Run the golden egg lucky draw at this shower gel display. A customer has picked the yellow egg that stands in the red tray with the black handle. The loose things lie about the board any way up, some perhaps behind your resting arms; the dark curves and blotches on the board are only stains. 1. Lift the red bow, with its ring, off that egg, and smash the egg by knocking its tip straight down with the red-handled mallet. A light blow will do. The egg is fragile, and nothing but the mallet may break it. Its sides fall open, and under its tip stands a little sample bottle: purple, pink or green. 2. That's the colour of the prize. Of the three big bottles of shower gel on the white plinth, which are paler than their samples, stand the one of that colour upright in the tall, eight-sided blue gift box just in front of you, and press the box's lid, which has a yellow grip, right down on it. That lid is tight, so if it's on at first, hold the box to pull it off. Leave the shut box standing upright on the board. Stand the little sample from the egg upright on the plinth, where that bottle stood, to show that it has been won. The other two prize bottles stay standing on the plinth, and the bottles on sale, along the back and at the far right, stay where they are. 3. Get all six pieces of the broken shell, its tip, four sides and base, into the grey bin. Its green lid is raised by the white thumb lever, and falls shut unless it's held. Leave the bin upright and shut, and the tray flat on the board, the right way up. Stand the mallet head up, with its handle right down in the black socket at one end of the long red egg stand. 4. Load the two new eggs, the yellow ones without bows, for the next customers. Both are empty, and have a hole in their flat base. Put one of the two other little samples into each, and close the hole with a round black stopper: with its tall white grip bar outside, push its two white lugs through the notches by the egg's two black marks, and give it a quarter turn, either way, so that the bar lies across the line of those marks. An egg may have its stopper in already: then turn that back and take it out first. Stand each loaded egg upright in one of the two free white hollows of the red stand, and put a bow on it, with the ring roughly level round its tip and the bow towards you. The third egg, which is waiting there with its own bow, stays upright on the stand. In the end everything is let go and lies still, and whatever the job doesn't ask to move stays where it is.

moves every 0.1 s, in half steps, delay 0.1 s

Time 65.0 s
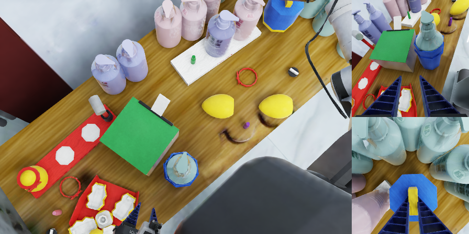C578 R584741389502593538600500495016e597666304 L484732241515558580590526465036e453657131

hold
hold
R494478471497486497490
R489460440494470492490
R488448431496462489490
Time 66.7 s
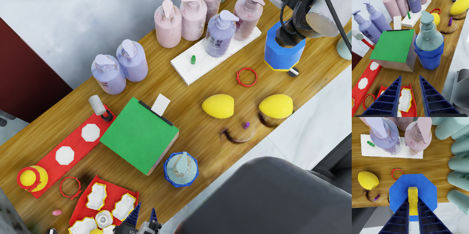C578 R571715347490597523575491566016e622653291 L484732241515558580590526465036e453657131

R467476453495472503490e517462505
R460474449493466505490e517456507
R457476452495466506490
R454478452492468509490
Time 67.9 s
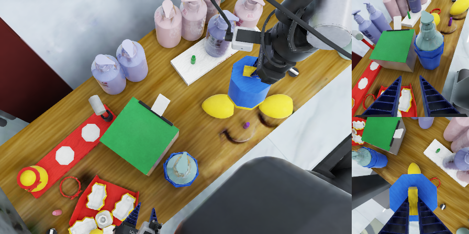C578 R546702318468595494519512597016e623644297 L484732241515558580590526465036e453657131

R454480449493468508490e479484530
R454480449496466507490e476484530
R454482449496466507490
R454484446498468509490
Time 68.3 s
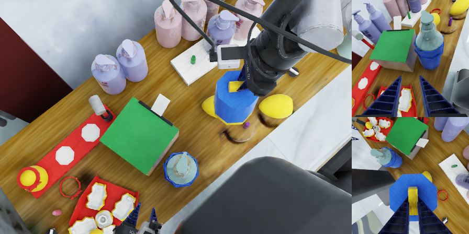C578 R535697306465592480492518598016e617642303 L484732241515558580590526465036e453657131

R455484448499468507490
R457484443500468506490
R457486443502468507490
R458486442503466505490
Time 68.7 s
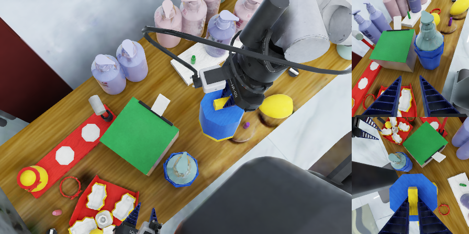C578 R526694295466590472469517594016e609643310 L484732241515558580590526465036e453657131

R459488440505468504490
R459488440506468505490
R461490442509468505490e428500530
R461490442510468504490e421494529
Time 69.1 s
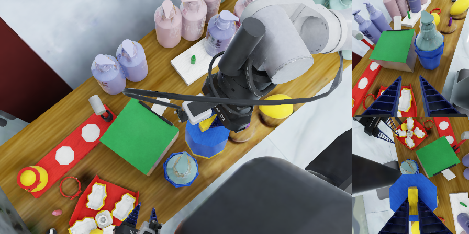C578 R518692283470590468449513585016e596645315 L484732241515558580590526465036e453657131

R459490440510468504490
R459492440512468505490
R461492442510468506490
R465498446509470505490e420484509
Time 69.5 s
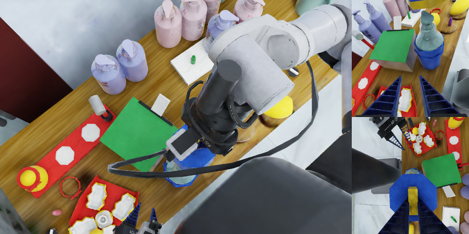C578 R510690271474591468431505572016e579646320 L484732241515558580590526465036e453657131

R468506451509474502490e428478506
R481534473504486501490
R491556489
R503542497
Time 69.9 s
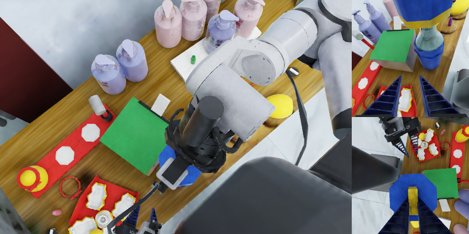C578 R505692264476592469421500562016e567645320 L484732241515558580590526465036e453657131

R503536497
R498540499e511508496
R503542497e511510496
R503524503
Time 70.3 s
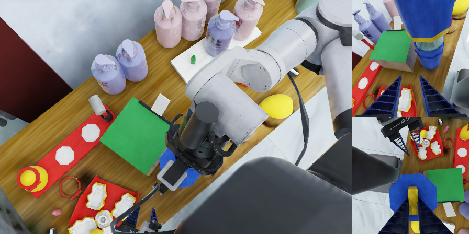C578 R505701263476592468421501562016e570649319 L484732241515558580590526465036e453657131

R502520501
R499522502
R500524500
R500518500
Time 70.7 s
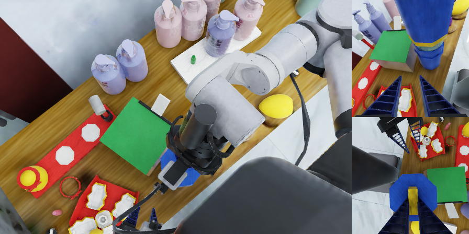C578 R505706264476592469421501562016e572651318 L484732241515558580590526465036e453657131

R500514500
R500514500
R500514500
R498514499
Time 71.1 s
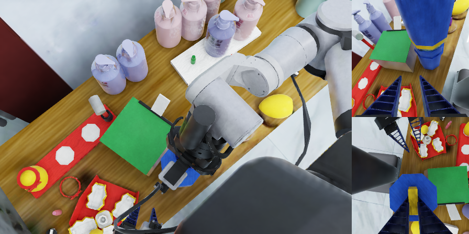C578 R505709264476592469421501562016e572652318 L484732241515558580590526465036e453657131

R498512499
R498506499
hold
hold
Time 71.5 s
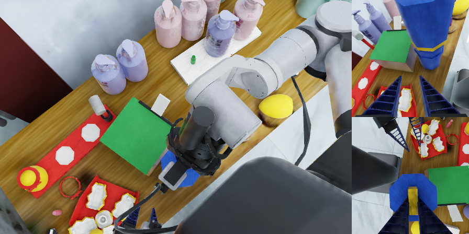C578 R505710263477592469421501562016e573653317 L484732241515558580590526465036e453657131

hold
R499512502503498500490
R499520502
R501526498
R501530498
R501534498
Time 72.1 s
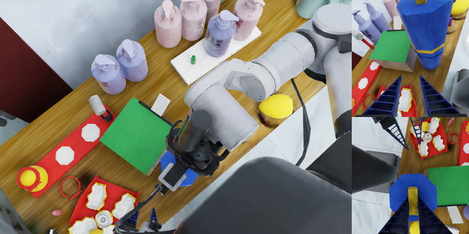C578 R505713264477592470421500561016e573654317 L484732241515558580590526465036e453657131

R504542501
R503538500
R503540503
R503524503
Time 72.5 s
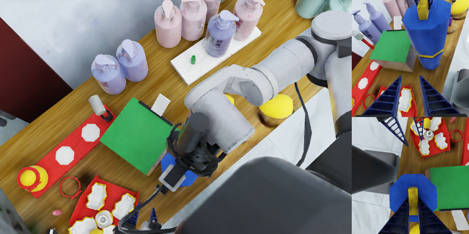C578 R504721263476592469421500561016e574658315 L484732241515558580590526465036e453657131

R503512503
R506512502503502497521
R507512504503502497521
R506506502501500498516
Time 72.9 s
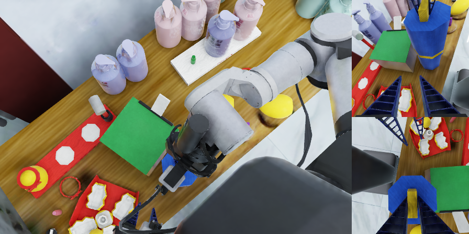C578 R504722263476592470421499561026e575659314 L484732241515558580590526465036e453657131

R510508501
R510508501
R510506501
R511506499
R519474512
R527440521
